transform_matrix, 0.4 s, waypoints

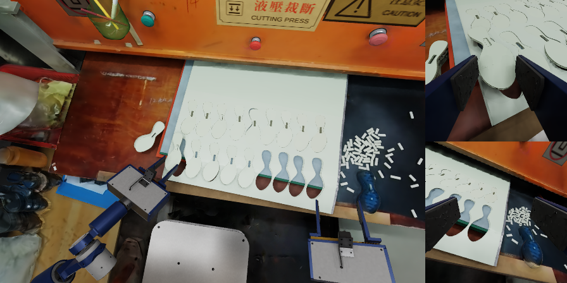R 393 -403 174, 94 -1 -34, 10 -94 33, 86. L 455 80 89, 73 -37 -57, -44 -90 2, 42. Camera 372 -119 776, 25 10 -96, 14 -99 -6
right matrix: 0.322 0.105 0.941 0.393 0.342 -0.940 -0.013 -0.403 0.883 0.326 -0.339 0.174; gripper: 0.086
left matrix: 0.522 -0.442 0.729 0.455 -0.241 -0.897 -0.371 0.080 0.818 0.018 -0.575 0.089; gripper: 0.042

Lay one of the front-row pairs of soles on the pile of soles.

right matrix: 0.322 0.104 0.941 0.393 0.342 -0.940 -0.013 -0.403 0.883 0.326 -0.339 0.174
left matrix: 0.395 -0.740 0.544 0.492 -0.419 -0.672 -0.611 0.161 0.818 0.013 -0.576 0.087; gripper: 0.037
